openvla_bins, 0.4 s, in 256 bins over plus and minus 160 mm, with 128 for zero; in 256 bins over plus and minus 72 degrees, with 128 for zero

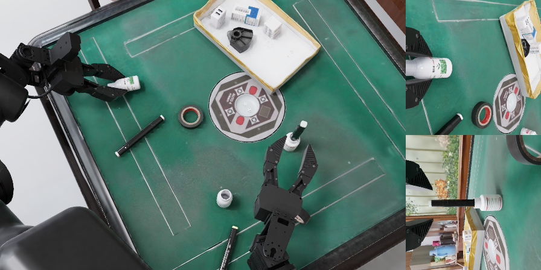R 193 25 849, 36 -76 53, -93 -35 12, 46. L -212 -127 1034, 69 8 72, 22 92 -31, 35. Camera 968, 0 -32 -95

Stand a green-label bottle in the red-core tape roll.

128 128 128 128 128 128 109 128 122 111 128 128 128 58
